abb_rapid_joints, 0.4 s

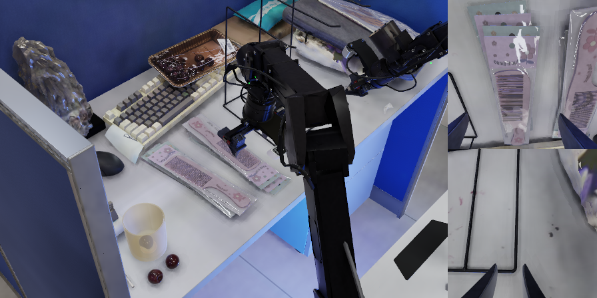R joints 5 93 46 -3 -1 12, 397 -257 44, 61 7 -79, -6 -99 -13, 27. L joints -29 123 109 -67 -7 153, 407 101 87, 16 0 -99, 2 100 1, 88. Camera -135 694 843, 52 -49 -70, -69 -73 0
T_ROB_R: MoveAbsJ [5.3,93.0,46.4,-2.5,-0.8,12.5], vmax, fine, tool0;
T_ROB_R: g_MoveTo 27.4;
T_ROB_L: MoveAbsJ [-29.0,122.6,109.1,-66.7,-7.5,152.9], vmax, fine, tool0;
T_ROB_L: g_MoveTo 87.8;

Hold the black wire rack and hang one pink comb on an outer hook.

T_ROB_R: MoveAbsJ [4.9,94.8,47.2,-1.8,-1.8,12.6], vmax, fine, tool0;
T_ROB_R: g_MoveTo 26.1;
T_ROB_L: MoveAbsJ [-28.1,125.7,113.4,-68.1,-6.8,153.7], vmax, fine, tool0;
T_ROB_L: g_MoveTo 76.0;
